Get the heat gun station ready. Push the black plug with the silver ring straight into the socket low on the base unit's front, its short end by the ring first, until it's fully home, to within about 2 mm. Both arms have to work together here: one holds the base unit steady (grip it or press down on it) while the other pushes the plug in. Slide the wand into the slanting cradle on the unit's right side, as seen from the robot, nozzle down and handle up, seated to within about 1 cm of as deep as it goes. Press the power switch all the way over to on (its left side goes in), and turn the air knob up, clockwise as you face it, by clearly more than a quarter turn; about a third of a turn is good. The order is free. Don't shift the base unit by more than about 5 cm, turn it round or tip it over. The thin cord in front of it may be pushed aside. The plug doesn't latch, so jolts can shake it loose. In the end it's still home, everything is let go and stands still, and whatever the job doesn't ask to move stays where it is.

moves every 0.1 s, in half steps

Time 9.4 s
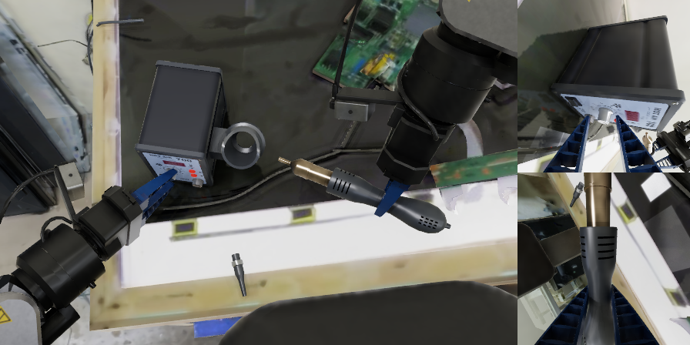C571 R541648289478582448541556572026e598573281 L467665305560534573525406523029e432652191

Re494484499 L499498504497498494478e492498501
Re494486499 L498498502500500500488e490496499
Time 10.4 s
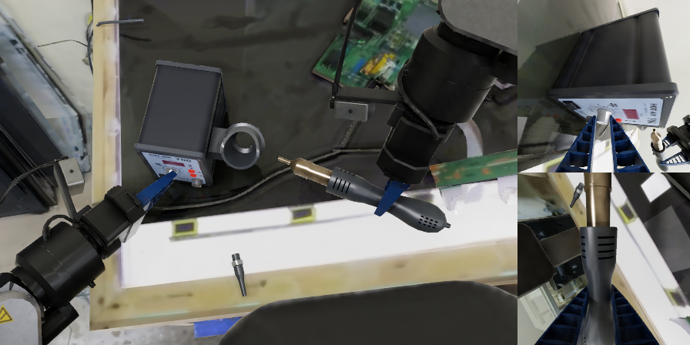C571 R541647289478582448541556572026e597571281 L467665306558536573543410510016e429651191

L500500500550528580500
Re494486499 L502498500550532584500
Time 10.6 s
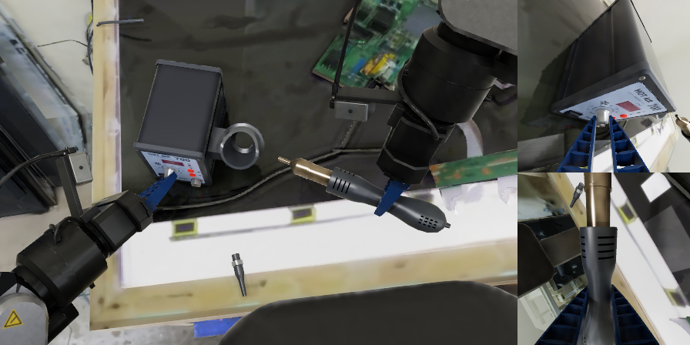C571 R541647289478582448541557572026e597571281 L467665306554540574569428489016e426650191

Re494486499 L504498499548536584500
L504496499538530565500
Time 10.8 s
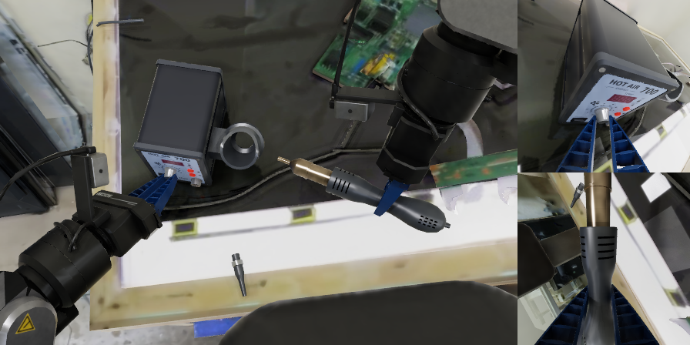C571 R541647289478582448541556572026e597570281 L466666306551544574584454470016e422648191

L506494499527522547500
L506494499513512522500
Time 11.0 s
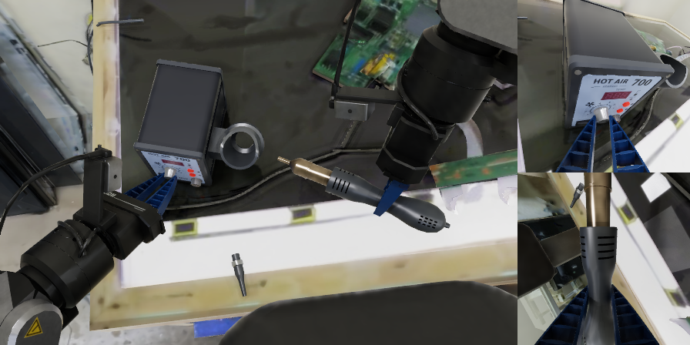C571 R541647289478582448541556572026e597570281 L466666306549545574587469461016e420647192

L508494501505504503500
L508492501502500500514
